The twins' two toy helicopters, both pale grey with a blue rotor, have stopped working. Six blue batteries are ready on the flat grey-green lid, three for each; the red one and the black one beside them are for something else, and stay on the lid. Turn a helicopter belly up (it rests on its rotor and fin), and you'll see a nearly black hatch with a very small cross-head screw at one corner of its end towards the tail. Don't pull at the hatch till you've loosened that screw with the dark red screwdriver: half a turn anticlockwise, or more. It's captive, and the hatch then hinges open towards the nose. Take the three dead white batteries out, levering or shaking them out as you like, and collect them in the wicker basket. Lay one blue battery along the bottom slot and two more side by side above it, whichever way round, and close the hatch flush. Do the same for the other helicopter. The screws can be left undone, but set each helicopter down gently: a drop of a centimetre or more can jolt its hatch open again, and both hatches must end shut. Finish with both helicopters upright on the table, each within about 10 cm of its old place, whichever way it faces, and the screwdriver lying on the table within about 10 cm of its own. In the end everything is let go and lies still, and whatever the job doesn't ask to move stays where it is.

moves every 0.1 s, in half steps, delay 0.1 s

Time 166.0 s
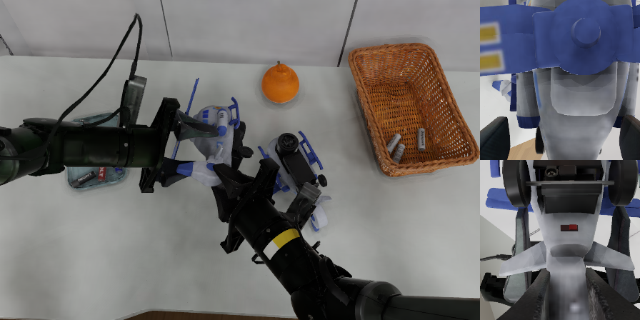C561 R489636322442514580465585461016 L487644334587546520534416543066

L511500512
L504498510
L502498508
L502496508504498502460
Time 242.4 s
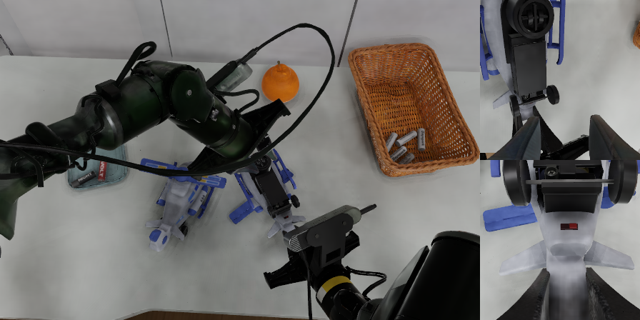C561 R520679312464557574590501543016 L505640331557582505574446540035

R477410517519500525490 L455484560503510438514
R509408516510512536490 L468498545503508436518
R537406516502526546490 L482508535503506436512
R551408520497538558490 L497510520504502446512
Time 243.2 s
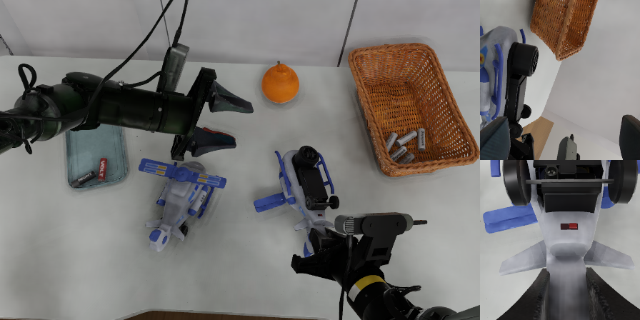C561 R531670309466558574591541509016 L500638342591540507536413534066

R498396548511540580490 L498506498
R488392553513538579490 L498508500
R481388559516536581490 L498508500
R471384563518534583490 L500506500
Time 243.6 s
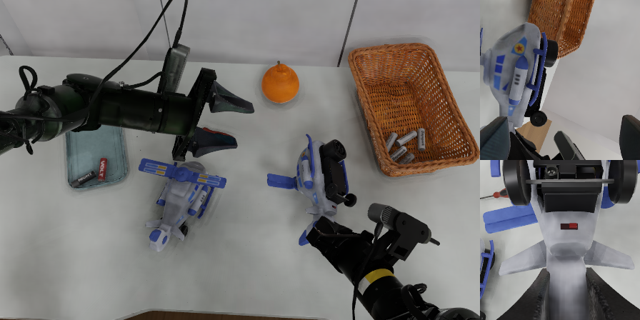C561 R532664313466552578571569485016 L500639341591540506536413535066

R467382564520534585490
R461380562518532585490
R459376562520530585490
R455374562518528587490
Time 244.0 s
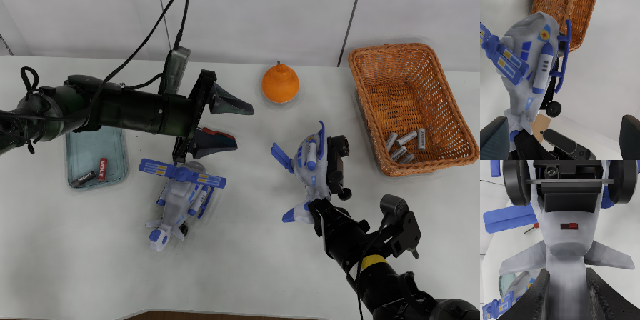C561 R527658318464543583536588469016 L500639341592540506536414536066

R449374558518526587490
R444376554516524587490
R444382550514522585490
R452392546513518573490
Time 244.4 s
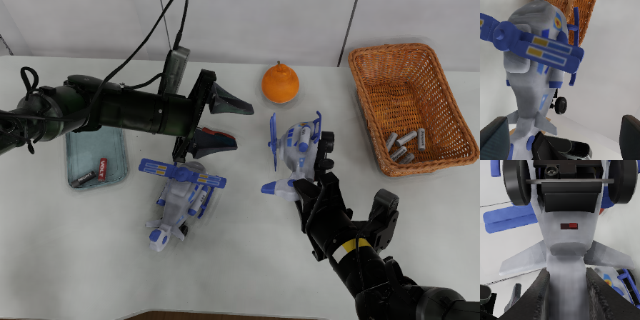C561 R519650324461534586494592461016 L500639341592540506535414536066

R460398540515514563490
R475408533520510543490
R487416527523508529490
R495420524525506519490
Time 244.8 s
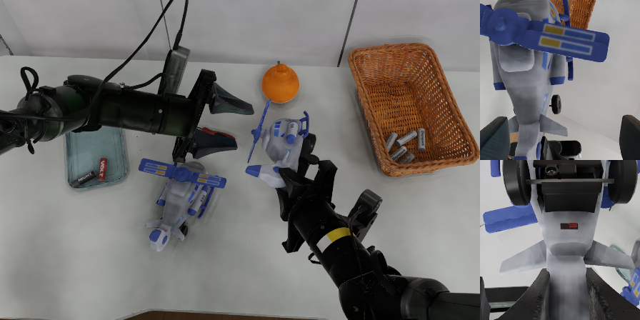C561 R514648326460530586473586457016 L500639341592540506535414536066

R497418524527506515490
R497416524529504515490
R497418524529504515490
R499424522527504513490
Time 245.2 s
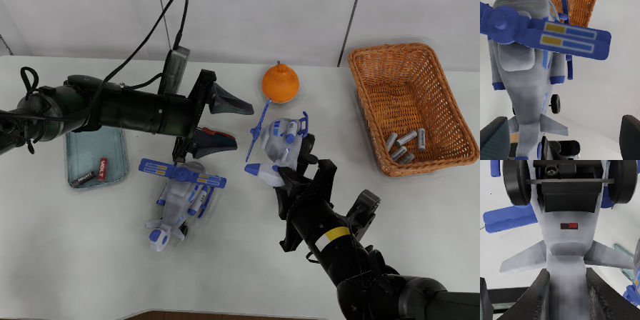C561 R514646327460528587471586459016 L500639341592540506535414536066

R499436516522502509490
R500454510516502505490
R502476506508502504490
R502492502
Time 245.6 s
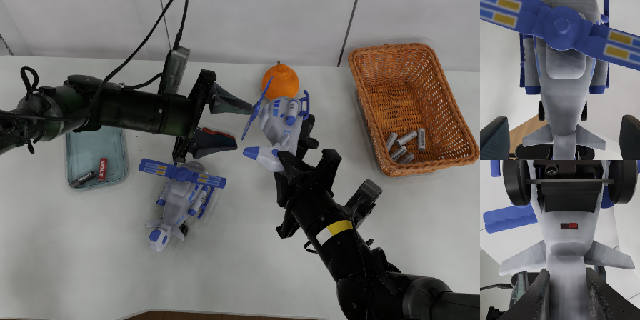C561 R513638329460517590467589468016 L500639341592540506535414536066

hold
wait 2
L530508501502500498500
L562518503
L578524505504500496500
